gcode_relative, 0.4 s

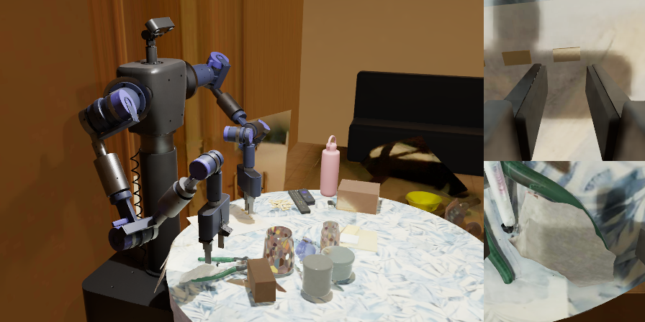R 410 -480 98, -1 1 -100, -2 -100 -1, 90. L 372 -42 41, 1 0 -100, 69 -73 0, 23. Camera 934 -1678 878, -32 88 -34, 94 34 0

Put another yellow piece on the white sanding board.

T2 G91 G1 X4.9 Y29.0 Z-3.6 A-0.4 B0.5 C-2.5 S21.5
